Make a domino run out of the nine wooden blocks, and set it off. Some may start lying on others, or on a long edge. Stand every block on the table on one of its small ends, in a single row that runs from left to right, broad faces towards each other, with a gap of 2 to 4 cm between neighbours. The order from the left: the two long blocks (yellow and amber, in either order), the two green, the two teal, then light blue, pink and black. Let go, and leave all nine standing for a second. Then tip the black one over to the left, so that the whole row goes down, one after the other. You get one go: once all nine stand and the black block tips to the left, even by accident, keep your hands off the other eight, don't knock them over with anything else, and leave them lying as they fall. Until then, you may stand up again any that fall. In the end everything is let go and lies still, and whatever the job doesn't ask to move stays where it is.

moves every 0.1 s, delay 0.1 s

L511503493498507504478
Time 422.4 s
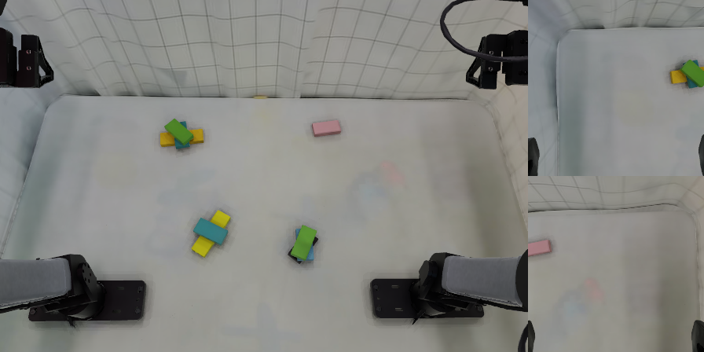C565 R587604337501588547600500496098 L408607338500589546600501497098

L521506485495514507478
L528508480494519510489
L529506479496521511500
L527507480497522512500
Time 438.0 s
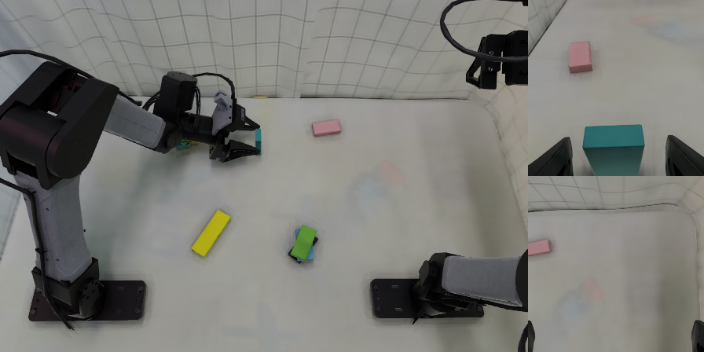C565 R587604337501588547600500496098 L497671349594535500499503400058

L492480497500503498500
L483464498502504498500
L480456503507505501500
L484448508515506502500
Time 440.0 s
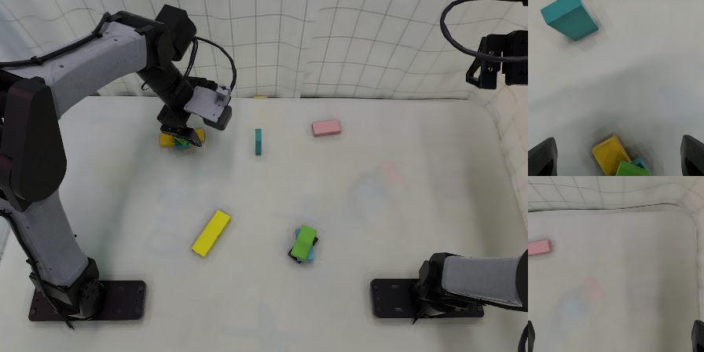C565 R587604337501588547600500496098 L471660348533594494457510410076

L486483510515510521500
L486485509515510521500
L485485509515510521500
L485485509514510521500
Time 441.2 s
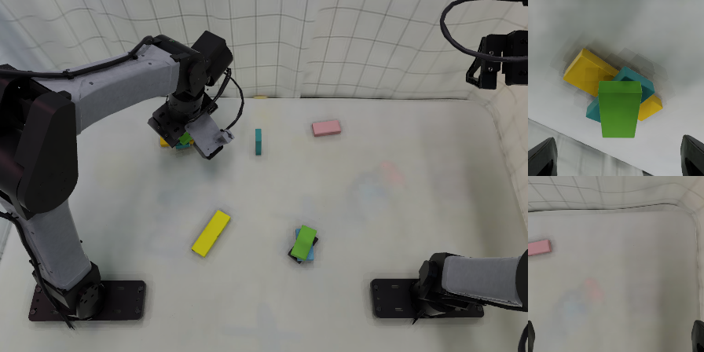C565 R587604337501588547600500496098 L457666353476594523431501428076

L497516500
L498511499
L499509499
L499508500
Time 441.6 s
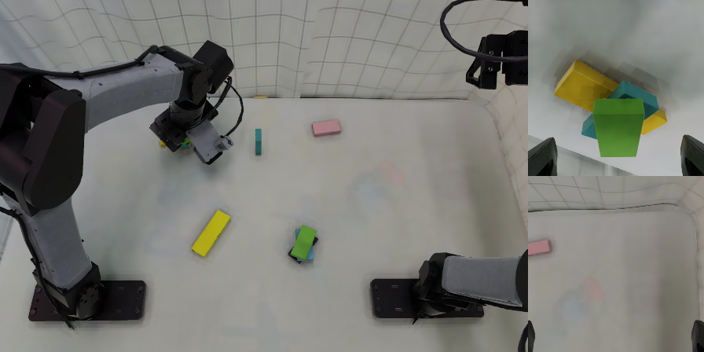C565 R587604337501588547600500496098 L457671353475594524430500428076

L499510500
L498510499
L498510499
L498508499
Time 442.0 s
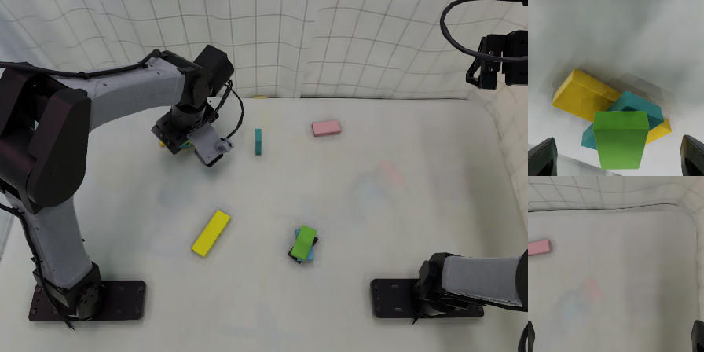C565 R587604337501588547600500496098 L457673353475594524430500429076

L499506500
L499504500
L499502500
hold
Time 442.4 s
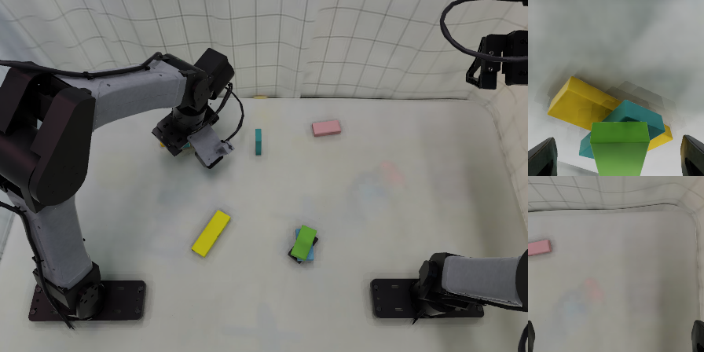C565 R587604337501588547600500496098 L457675353475594524430499429076

hold
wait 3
L499501500500500500460
L500501500500500500460
L500501499500500500460
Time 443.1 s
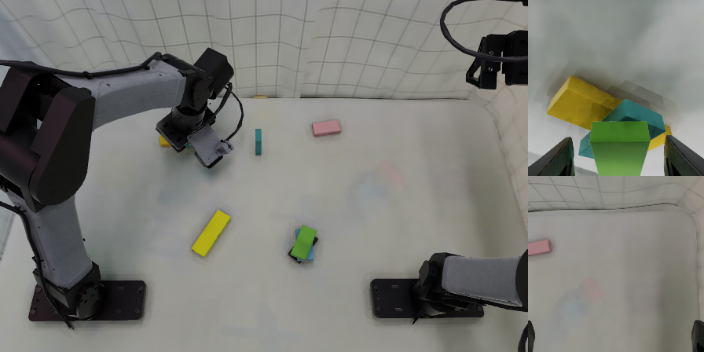C565 R587604337501588547600500496098 L456675353475594524430499429046

L499501499500500500463
L500501499500500500471
L500501499500500500472
L500501499500500500472
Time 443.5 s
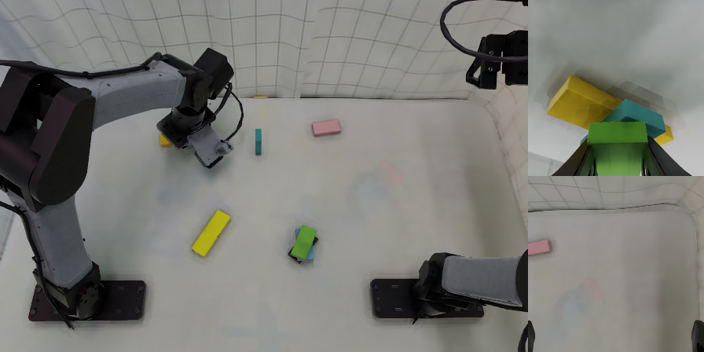C565 R587604337501588547600500496098 L456675354475594524430500429030

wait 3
L504483500500496493490
L508466500500492485490
L511458502501489478490
L517451506504487473490
L522454506504487471490
L523461503503488471490
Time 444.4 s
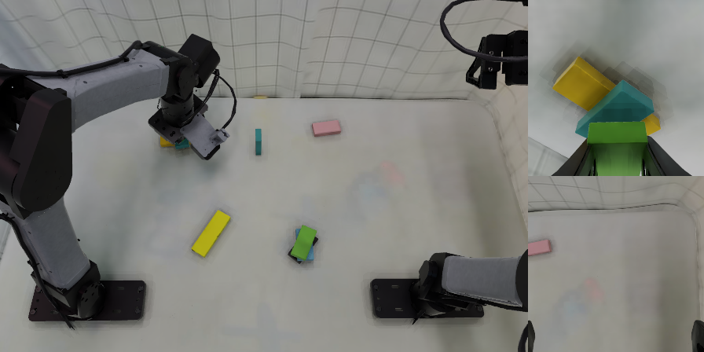C565 R587604337501588547600500496098 L456669353486597520438507422030

L522469500500488472490
L521474498499488472490
L522477498498488472490
L522479496498489472490
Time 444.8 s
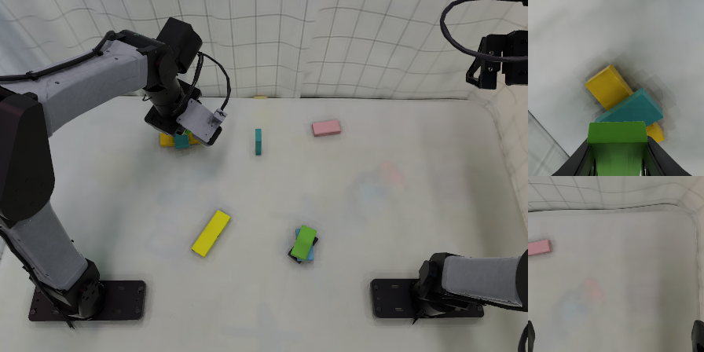C565 R587604337501588547600500496098 L459664353506598517451518415030

L521481494497490472490
L521481494496490472490
L521481495495491472490
L522481495495491472490
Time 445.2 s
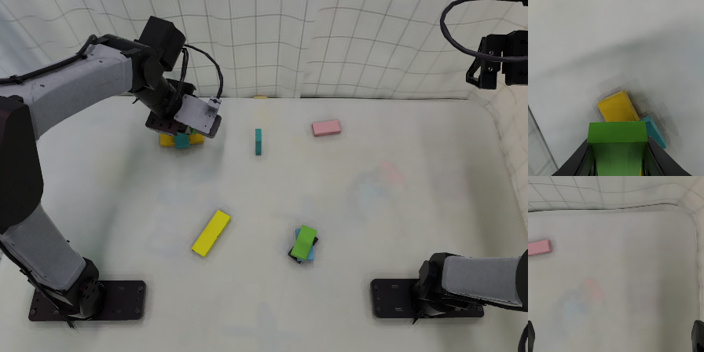C565 R587604337501588547600500496098 L463663352527595515466524409030

L522481494495492471490
L522480493494492471490
L522479493493493471490
L522478494493494470490
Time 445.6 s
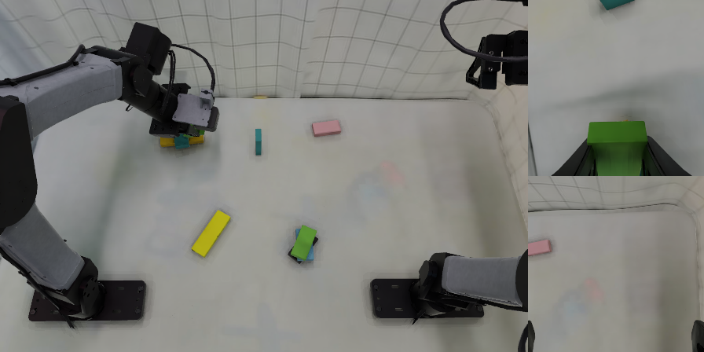C565 R587604337501588547600500496098 L467664352547587513481525405030

L522477494493495470490
L522477492492496470490
L522478492490498470490
L521479491489499470490
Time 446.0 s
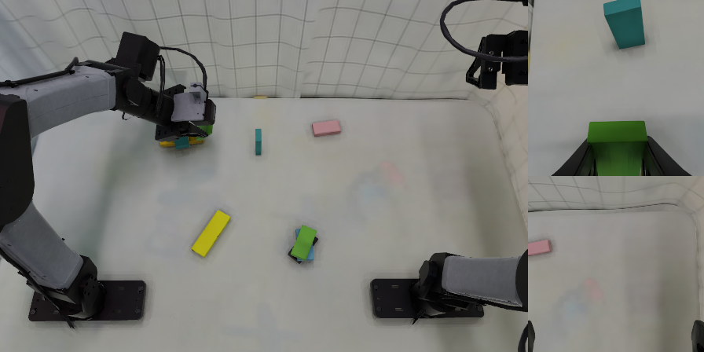C565 R587604337501588547600500496098 L471663351566574512494522403030

L521482492489501470490
L521488489486502471490
L522494488484504471490
L523495488484505471490
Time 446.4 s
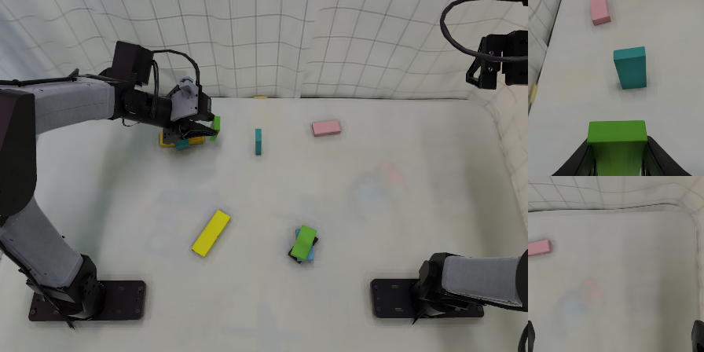C565 R587604337501588547600500496098 L476662351583556509500517401030

L522500489486505478490
L519503488487504484490
L517503491490503489490
L516503491491504492490
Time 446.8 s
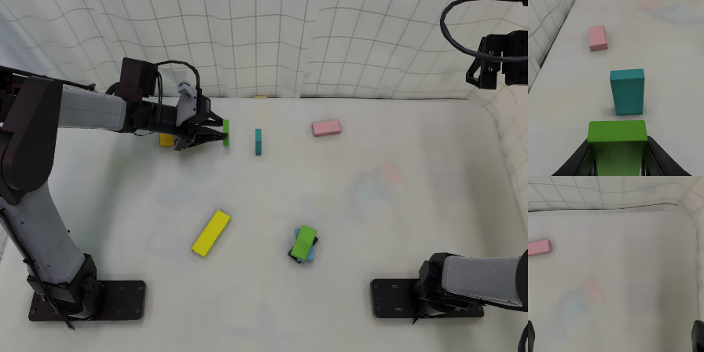C565 R587604337501588547600500496098 L480665351592540505502509400030

L514501491492504494490
L511500492494504495490
L510499493496503495490
L510501494497503496490
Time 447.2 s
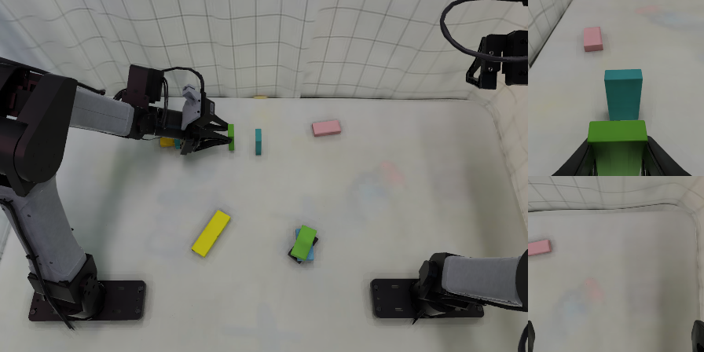C565 R587604337501588547600500496098 L482668350593537503502504400030

L510502493496504497490
L510502493497504497490
L509499495498503497490
L508496495498503497490
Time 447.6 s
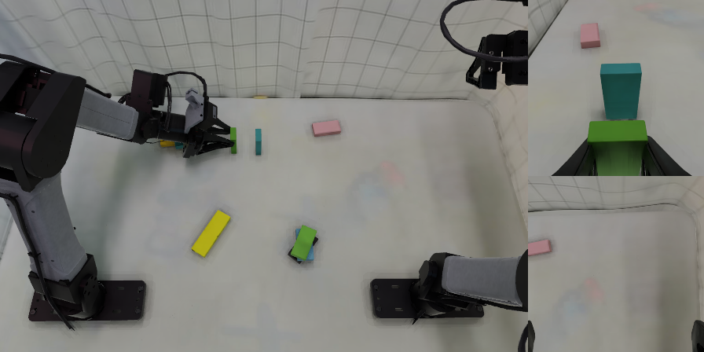C565 R587604337501588547600500496098 L484670350593537502501503400030

L506495495498503497490
L506495495498503497490
L506495495498503497490
L506495495498503497490
L506495495498503497490
L506495496498503497490
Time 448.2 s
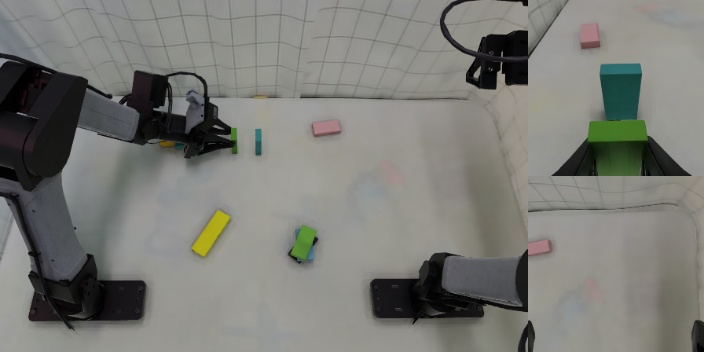C565 R587604337501588547600500496098 L484671350593537502501503400030

L506495496499503497490
L505495497499503497490
L505495497499503498490
L505495497499503498490
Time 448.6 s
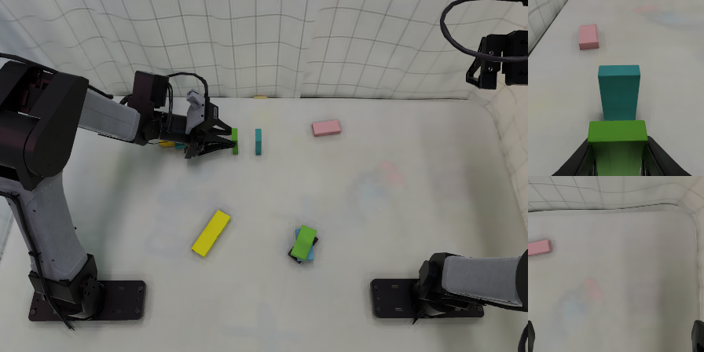C565 R587604337501588547600500496098 L484671349593536502501502400030

L505495497500503498490
L505494497500503498490
L505494498500503498490
L505494498500503498490
L505494498500503498490
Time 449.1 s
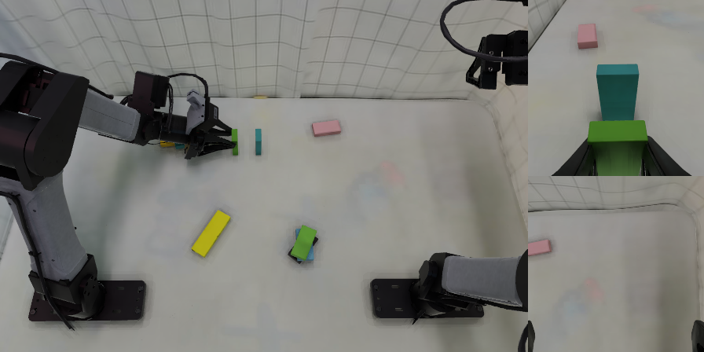C565 R587604337501588547600500496098 L484671349593536501501501400030

L505494498500503497490
L505494498500503497490
L505494498500503498490
L505494498500502498490
L505494499501502498490
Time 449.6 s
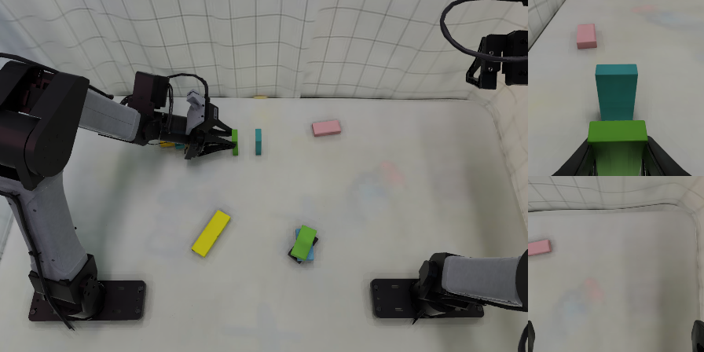C565 R587604337501588547600500496098 L484671349593536501501501400030

L504494498500502498490
L504495498500502498490
L504495498500502498490
L504495498500502498490
L507494496500503498490
L510494495501504498490
L510494495501504498490
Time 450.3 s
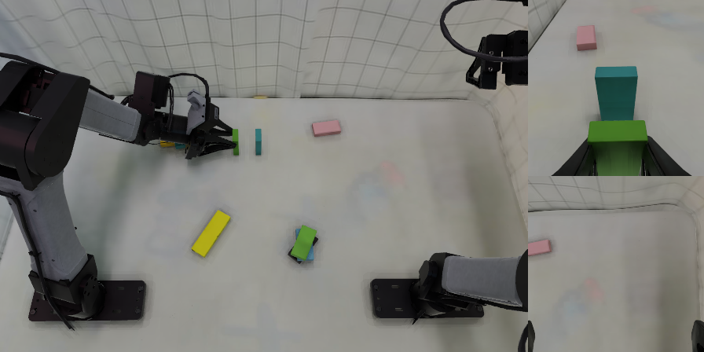C565 R587604337501588547600500496098 L485671349593536501500502400030

L508494497501504498490
L505494498500503498530
L503494499500502498530
L503494499500502498523
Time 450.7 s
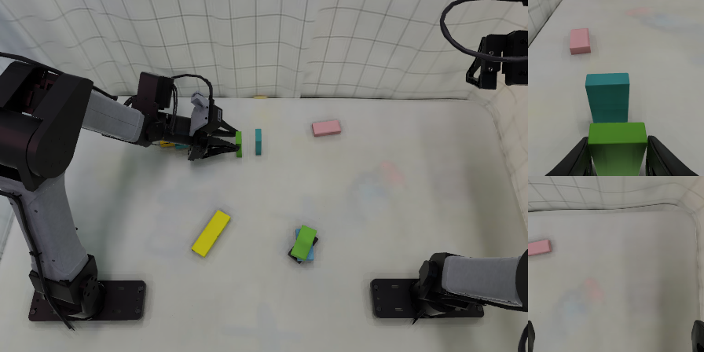C565 R587604337501588547600500496098 L486670348594535499498502400046

L503495499
R487501501501500500478 L494483501501501499500
R474501502502500500478 L485471502502501499500
R471502501502501500489 L483460507507500497500
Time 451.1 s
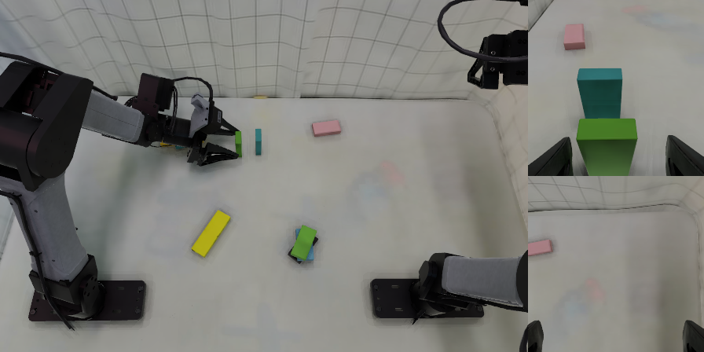C565 R585604338500588547600501498082 L485672345593537496498495400058

R470502500503503500500 L490454508512497497500
R467502501504503500500 L498459500510493499500
R463504501503503500500 L501470489504490501500
R477503500502505500500 L501483489498491502500
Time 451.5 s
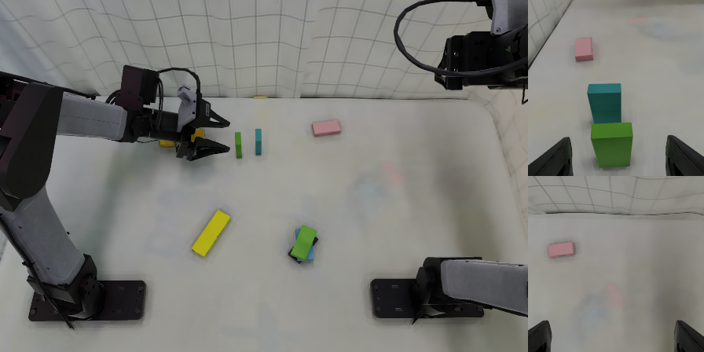C565 R571605339498587550600501503077 L482662345593536503502503400058

R479506502502506500500 L506487487496489503500
R474508504503505500500 L509487485497487503500
R466511504502503500500 L512484480497485503500
R476510503501504499500 L509486488497486503500
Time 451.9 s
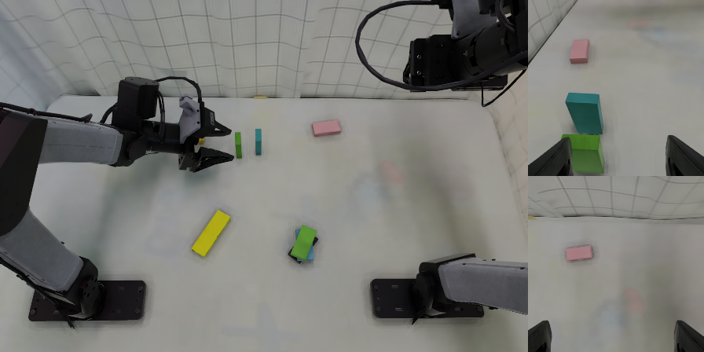C565 R560607340497586552600501504077 L484660338592538510510501401058

R476511504502505499500 L509488489496484503518
R471513504503504499500 L510488487496482503518
R465514503503503499500 L513486483497481503509
R478512503501504499500 L507486493498484502500
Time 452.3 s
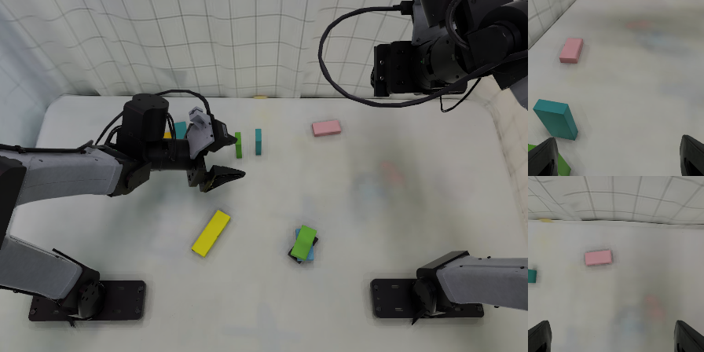C565 R549610341496584554600501506077 L489657330589542518521498402075

R479513504502505499500 L506489496498483502500
R474513504503504500500 L506491493498482503500
R465516503503502499500 L509491485498482503500
R477514503502503499500 L504490495499484502500
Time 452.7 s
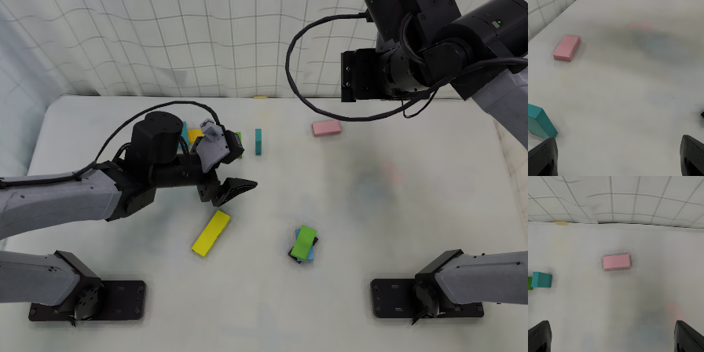C565 R538613342495583556600502506077 L493656323585546526532496405075

R478514504503503499500 L503490497499483501500
R474515504504503499500 L505491495499483502500
R466518503504501499500 L509488489499483501500
R478516502502502498500 L504487497500484500500
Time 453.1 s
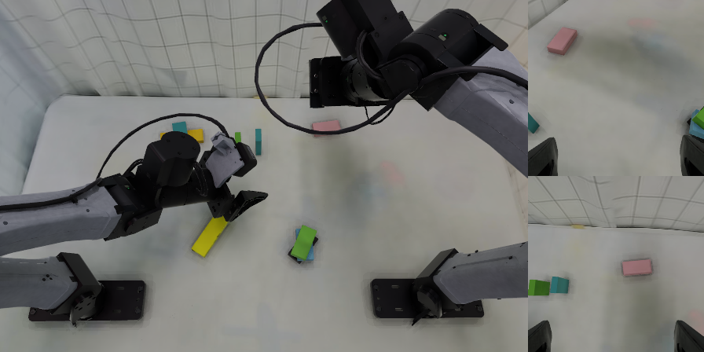C565 R527617343493581559600503508077 L497656317580551533541495409075

R478516503502503498500 L504486499501483500500
R473515504504502499500 L507485496501482500500
R465519504505501499500 L512483491501481500500
R478515503503502499500 L510477501503483497500
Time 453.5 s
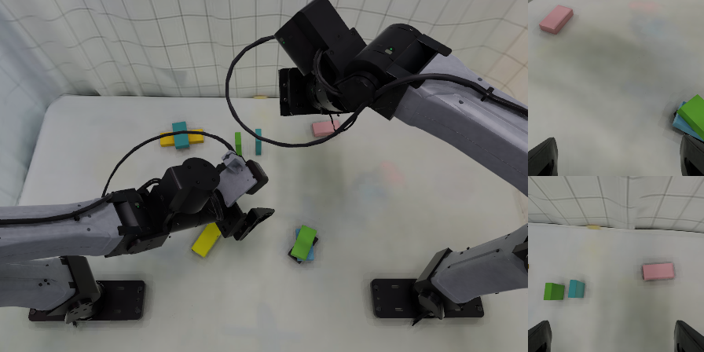C565 R517622343492579561599503510077 L499658310573557539550495414075

R479516502503502498500 L511476501503481496500
R474517504504502499500 L512482495501480498500
R466521503505500499500 L516484488500480499500
R477516503503501499500 L511482498501482497500
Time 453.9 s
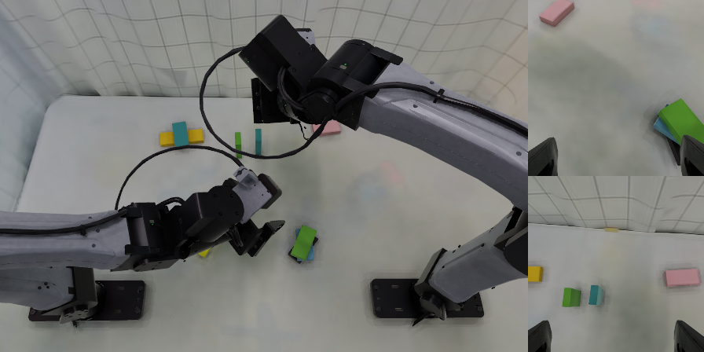C565 R507627344491577563599503511077 L502658303565560546560496420075

R478515503504502498500 L512481498502480496500
R473515504505502499500 L513483493502479497500
R464518504506500500500 L518485486501479498500
R474509505505501500500 L513482495502482495500
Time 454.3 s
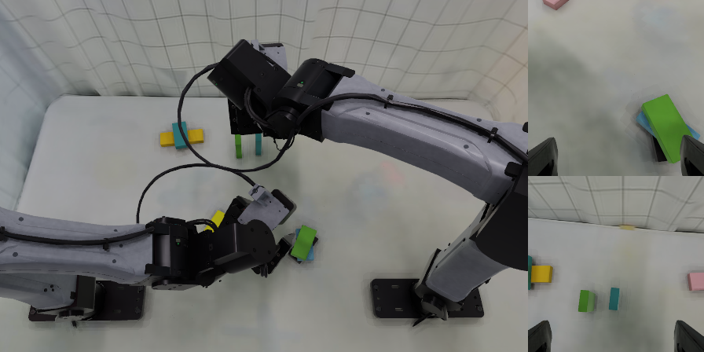C565 R497635344491576564599501513077 L506659297555565553570499428075

R474505506506501501500 L514481496502481493500
R468504508507501503500 L514484492502481495500
R461509507507500503500 L519487486501481496500
R472507505505500501500 L516485492502484493500
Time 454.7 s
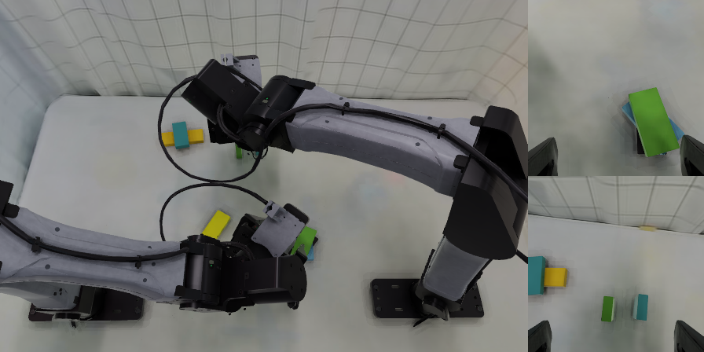C565 R488641345490574566599500515077 L509660292544568559579503438075

R472507506506501501500 L517489495502484492500
R467506507507501503500 L517496495502484494500
R460511507508500503500 L521504492502484495500
R472509504506500501500 L517499495502488494500
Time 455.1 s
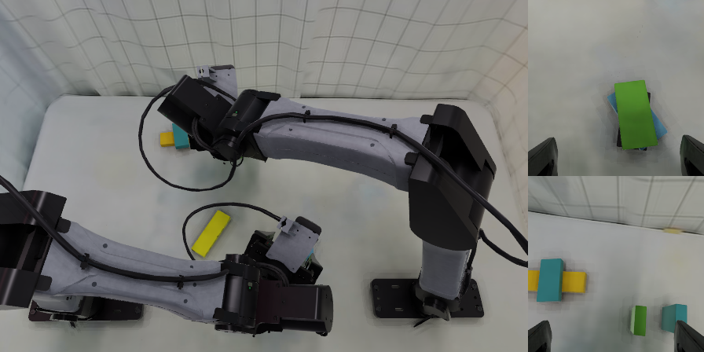C565 R478646346488572568599500517077 L512663287534569564586504449075

R473509506506500501500 L514502503503491493500
R468508508507500502500 L512505510503494493500
R462512508507500502500 L511514514504496495500
R473511504505500500500 L505510513504497498500
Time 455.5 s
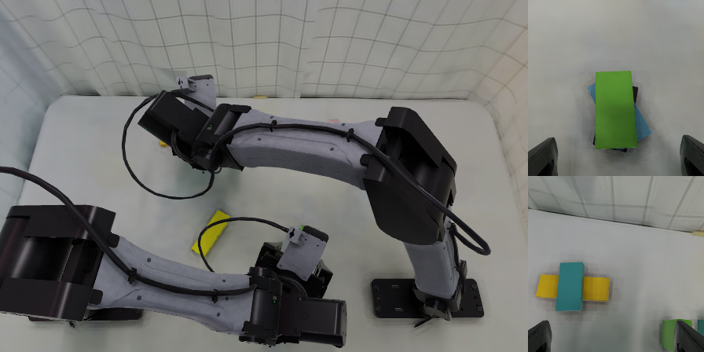C565 R469653347487569571598501518077 L517668286534568565589499455075

R475514506505500501500 L498510514504498501500
R473515510506500502500 L499508513504498501500
R470520511506500502500 L499509513504499502500
R479517507505500499500 L498507511504499502500
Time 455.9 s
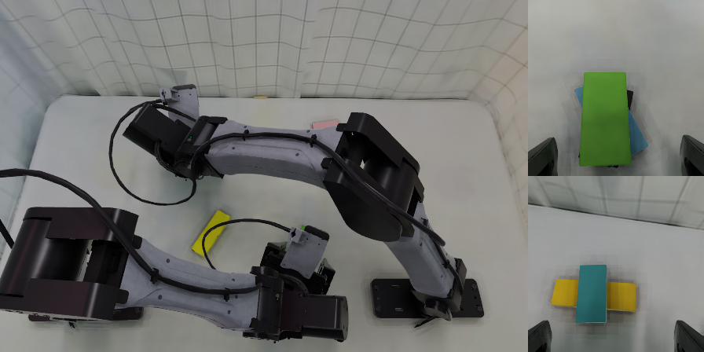C565 R461660349485567572598501519077 L519673287535568565590497456075

R487516507504500499500 L497502509504499502500
R490512510504500501500 L498498507504499502500
R492512512504500501500 L498497507504499501500
R495514511503500499500 L498497507504499501500
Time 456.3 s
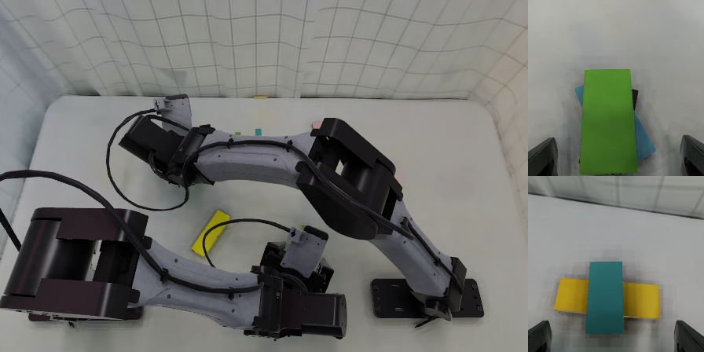C565 R456667350484566573598501520077 L518675288534568565590498456075

R497514508 L498497507504499501500
R498509508 L498496507504499501500
R498507508 L498496507504499501500
R499507509 L498496507504498501500
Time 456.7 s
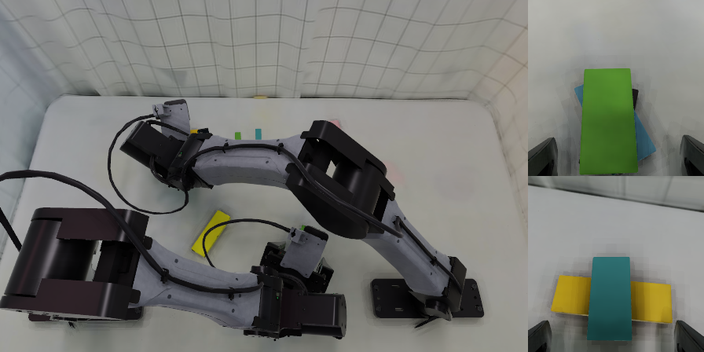C565 R455672351484566573598500521077 L518675288534568565590498456075

R499509510 L498496507504498501500
R500509510 L499496507504498501500
R500509510 L499496507504498501500
R499507509 L499495507504498501500
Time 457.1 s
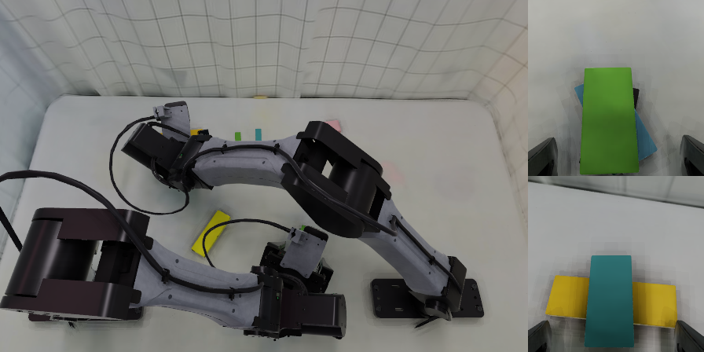C565 R455674352484566574598500521077 L518675288534568565590498456075

R499505508 L499494507504498500500
R499503507 L499494507504498500500
R499500507 L499494507504498500500
R499499507 L499494507504498500500
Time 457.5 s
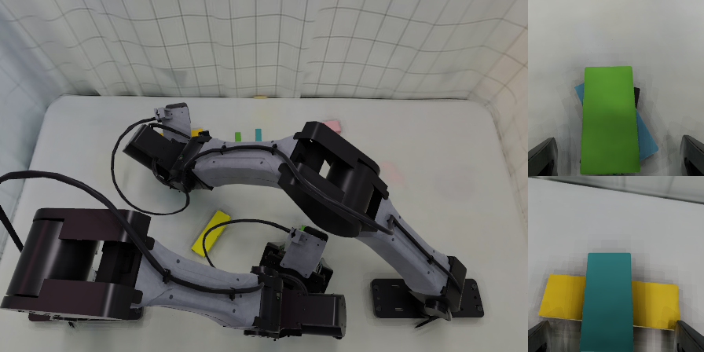C565 R455676352484566574598500521077 L518676288534568565590498456075

R499499506 L499494507504498500500
R498498506 L499494507504498500500
R498498505 L499494506503499500500
R498498505 L500495505
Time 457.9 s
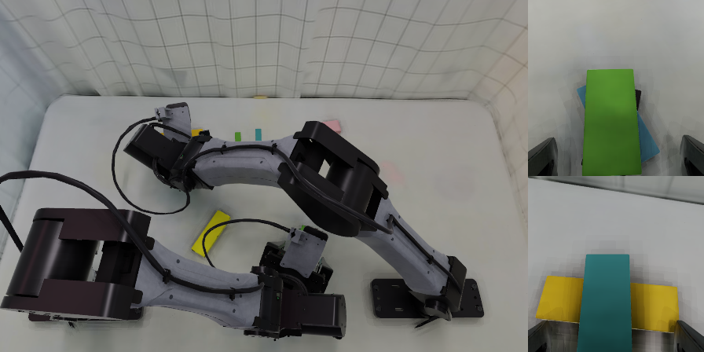C565 R455676353484566574598499521077 L518675289533567567590499456075

R498497505 L500496504
R498497505 L500496502
R498498505 L501497502
R499498505 L500497502
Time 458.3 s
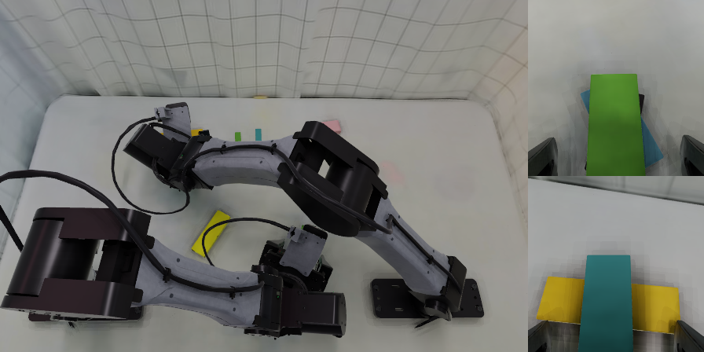C565 R455676353484566574598500521077 L518675289533566567590499457075

R500498503 L500497502
R500498503 L501497502
R500498503 L500497502
R500498502 L500497502
R500498502 L500497502
R500498502 L500497502
R500498502 L500497502
R500498502 L500497501
R500499502 L501497501
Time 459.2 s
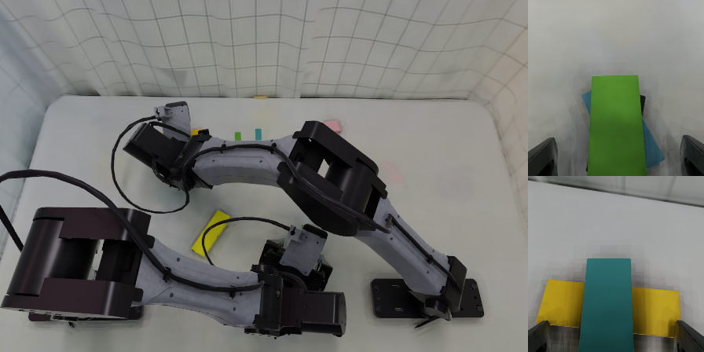C565 R455676353484565574598499521077 L518675290533566568590500456075

R499499502 L501497500
L501497500
L501497500
L501497500
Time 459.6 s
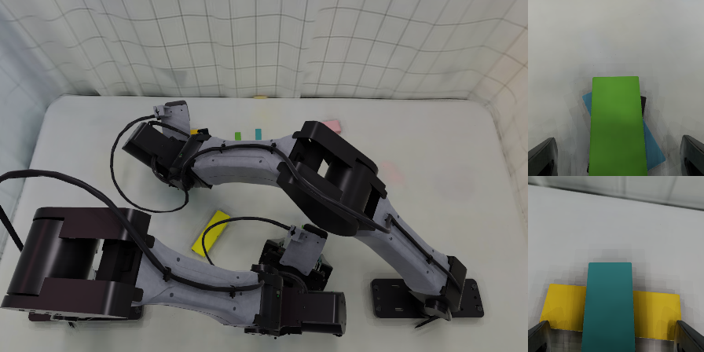C565 R455675354484565575598500521077 L518675290533566568590500456075

L501497500
R501503498499500499481 L501497500500500500460
R502505497498500499481 L501497500500500500460
R502504497499500499460 L502497500500500499460
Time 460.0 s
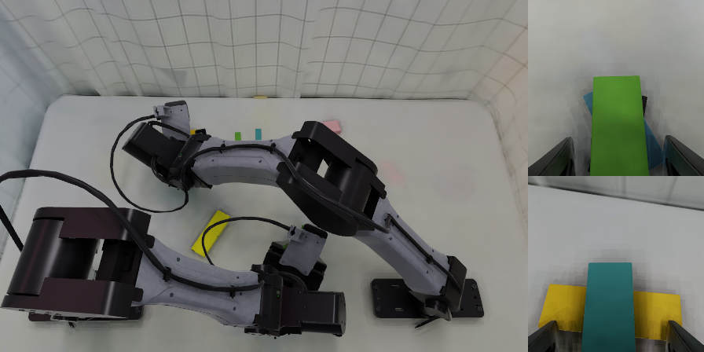C565 R455676354484565575598500521063 L517675290532566568590501456046

R502503498499500499460 L503496500500500499464
R502502498499500499460 L502496500500500499471
R502502499499500499471 L503496500500500499471
R502502499499500499471 L503496500500500499471
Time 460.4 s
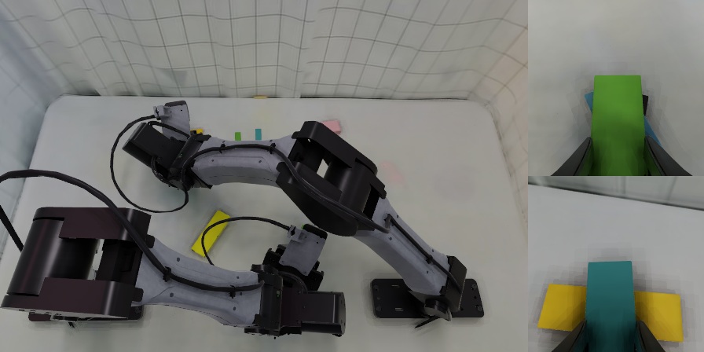C565 R455676354484565575598500521030 L517675290532566568590501456030

R502502499499500499471 L503496500
R502502499 L503497500
R502502499 L503497500
R502487498496503503490 L503497500
R502472498493506507490 L503497500
R500465498492507511490 L503497500
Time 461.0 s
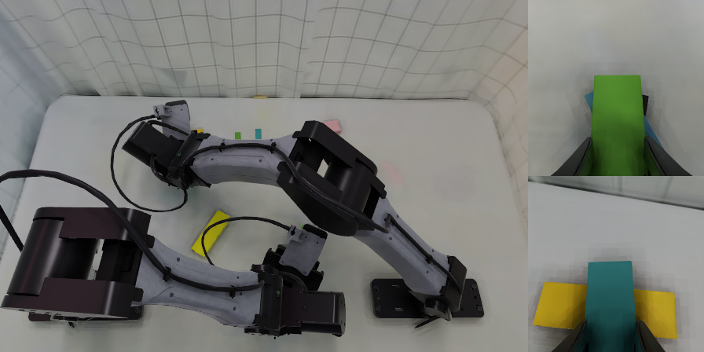C565 R456675353487567573598497520030 L517675290532566568590501456030

R503454498490509516490 L503497500
R507443497489511518490 L503497500
R504442498492510519490 L502497499
R508443497492511520490 L501485500495496495490
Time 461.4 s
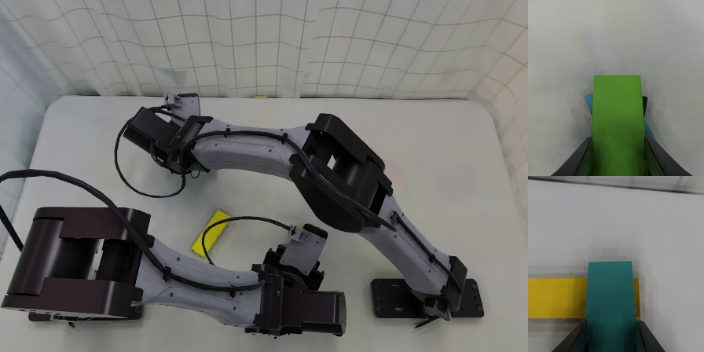C565 R461670353492575566600501510030 L518675290532566568590501456030

R519452492490511518490 L500473501491492491490
R520462491490510515490 L503468500489491488490
R527467490489510514490 L502468501487490485490
R532473488488511513490 L495476502486489486490
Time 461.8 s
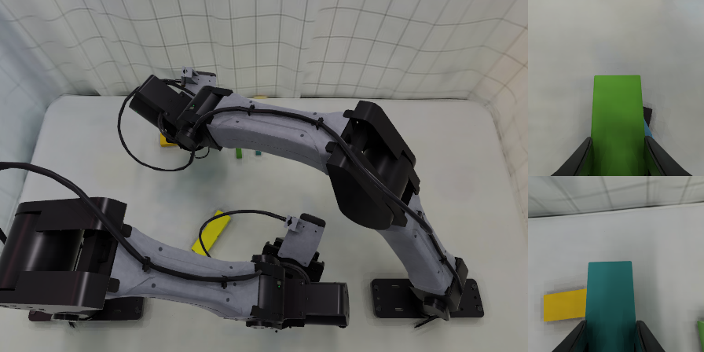C565 R467658353489578561599515498030 L516668292530568567593496462030

R532477487488510511490 L492483503486490489490
R533476488487511513490 L486486505484488488490
R535477488485512514490 L479489507482487489490
R536481488484514515490 L474490510481485488490
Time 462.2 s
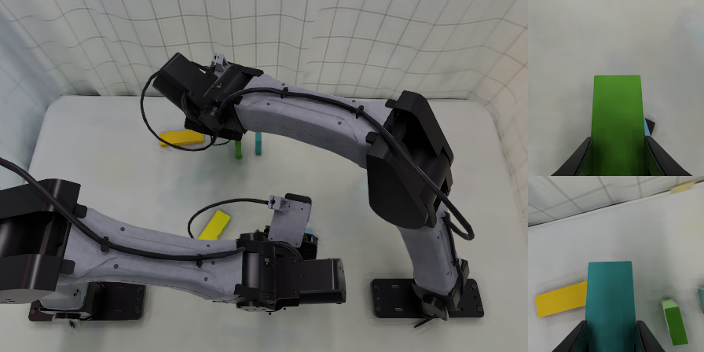C565 R478652352490584553596522484030 L512661295528573562596484475030

R532485488483514516490 L471494511481485488490
R527490487483514516490 L469500511480485489490
R524494486482514516490 L468503510480486489490
R522496486482514516490 L469504510480486489490
